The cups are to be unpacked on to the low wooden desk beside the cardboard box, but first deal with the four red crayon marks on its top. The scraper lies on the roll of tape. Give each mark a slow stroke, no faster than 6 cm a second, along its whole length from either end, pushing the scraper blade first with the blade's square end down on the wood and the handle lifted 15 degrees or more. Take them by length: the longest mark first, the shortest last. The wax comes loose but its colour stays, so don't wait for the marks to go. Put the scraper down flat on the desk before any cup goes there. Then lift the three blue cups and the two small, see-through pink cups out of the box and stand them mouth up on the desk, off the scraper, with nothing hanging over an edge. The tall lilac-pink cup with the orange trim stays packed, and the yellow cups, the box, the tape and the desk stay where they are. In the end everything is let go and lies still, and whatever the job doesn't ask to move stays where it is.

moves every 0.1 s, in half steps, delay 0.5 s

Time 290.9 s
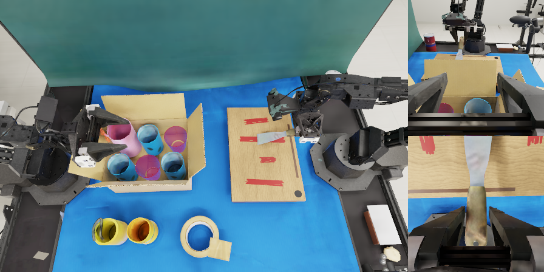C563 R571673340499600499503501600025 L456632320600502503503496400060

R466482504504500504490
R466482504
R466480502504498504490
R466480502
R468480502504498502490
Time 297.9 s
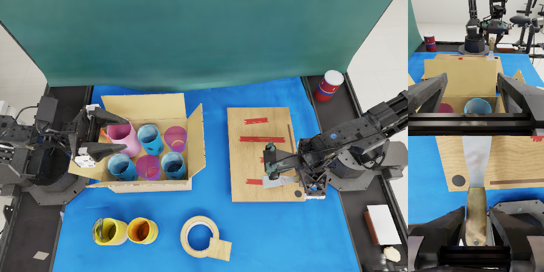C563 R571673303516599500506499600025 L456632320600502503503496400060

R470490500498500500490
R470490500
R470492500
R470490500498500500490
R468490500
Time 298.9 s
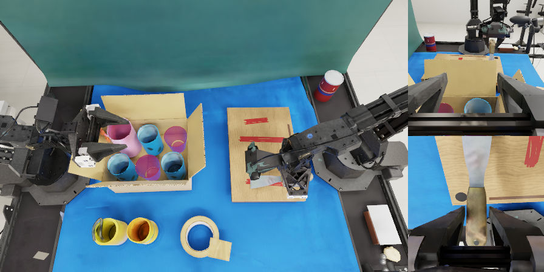C563 R562672303520598500505499600025 L456632320600502503503496400060

R480478501
R490464505496500500490
R496452506
R512458539498498502490
R528466568498496504490
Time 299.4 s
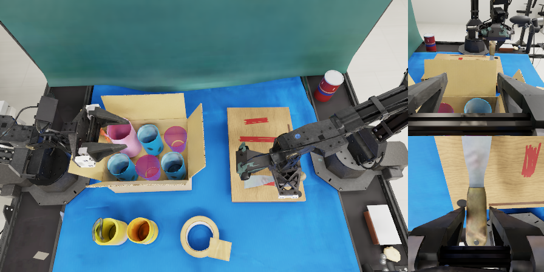C563 R557672304522597500506498600025 L456632320600502503503496400060

R543480598498494504490
R556492615498494502490
R561496624498494502490
R563498624500494502490
R563500624500494502490
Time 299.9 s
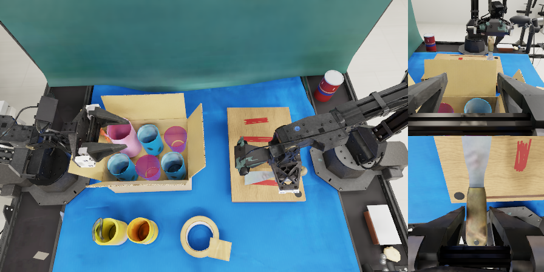C563 R558666309524597500503499600025 L456632320600502503503496400060

R564502620500492500490
R563502622500492500490
R565504622500494500490
R556508605502496502490
R547516587502498502490
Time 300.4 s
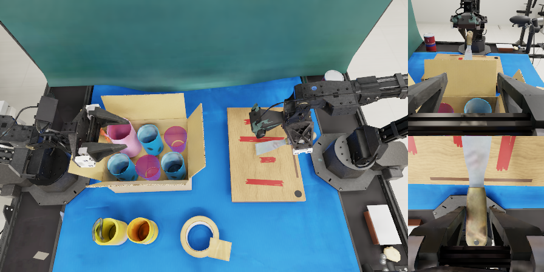C563 R569665333523597501497500600025 L456632320600502503503496400060

R527528550
R515538521
R506534504
R504524500
R502512500
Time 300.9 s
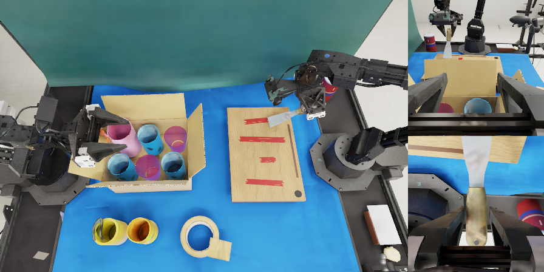C563 R582667359524597503491499600025 L456632320600502503503496400060

R502508500
R502506498
R502504498
R504504498
R502504500
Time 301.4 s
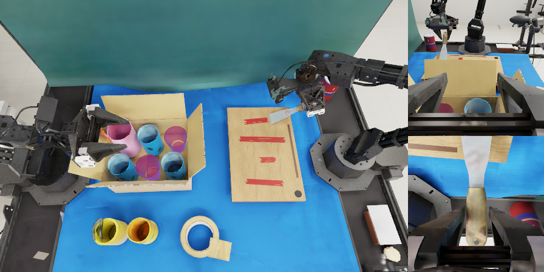C563 R584672363523597504490498600025 L456632320600502503503496400060

hold
hold
hold
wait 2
R494500498500498498490
R486500497
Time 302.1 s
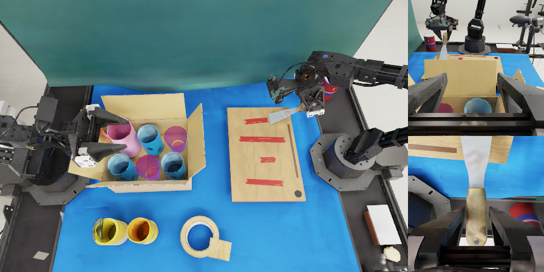C563 R584673363523597504490498599025 L456632320600502503503496400060

R480500497
R474496497500498498490
R470492500
R468490500
R468490502504502500490
R468488502
R468490502
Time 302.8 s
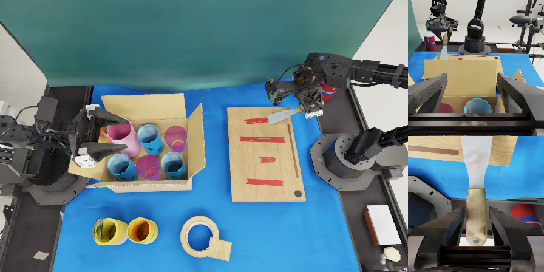C563 R583674363525597503489500599025 L456632320600502503503496400060

R468490502504500500490
R468488500
R468488500504500500490
R468488500
R466488502
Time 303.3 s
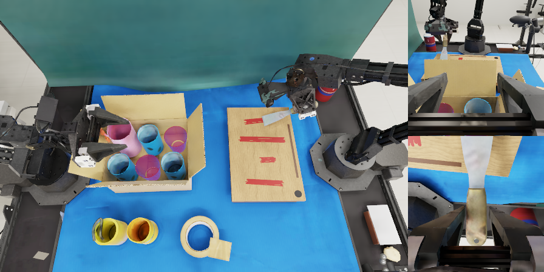C563 R578674362528596502489501599025 L456632320600502503503496400060

R468488502502500500490
R468490502
R468488500
R468490500504500502490
R468488498
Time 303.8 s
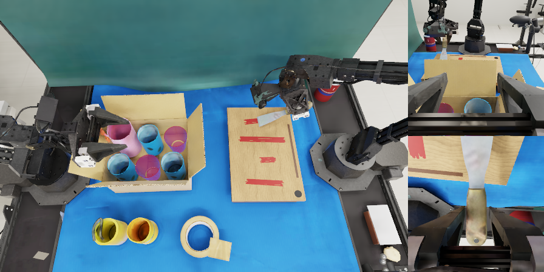C563 R574674361530595503489501599025 L456632320600502503503496400060

R466488500504502500490
R466488500
R468486500
R468488500504500502490
R468488500
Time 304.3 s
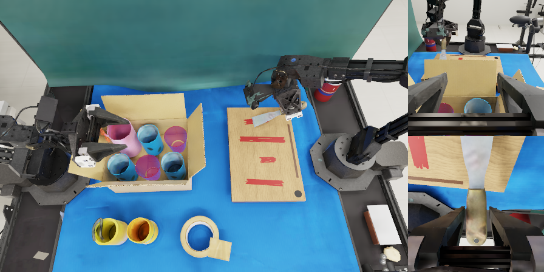C563 R570674361532595503489501599025 L456632320600502503503496400060

R466486500504500502490
R468486498
R468488498504500500490
R468486498
R472480498
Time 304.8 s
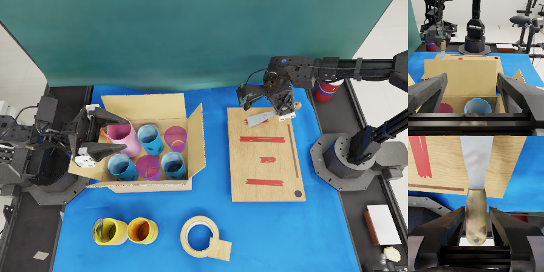C563 R564673361534594503489501599025 L456632320600502503503496400060

R476474501
R486458499504502502490
R496446496
R522454465504504502490
R544464434506504506490
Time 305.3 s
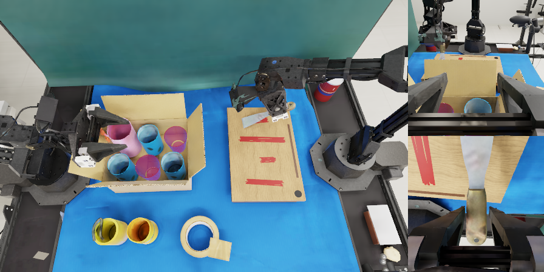C563 R560673360536593503489501599025 L456632320600502503503496400060

R567480406504504506490
R580490392502506504490
R588494389502506502490
R590498387502506502490
R582504398
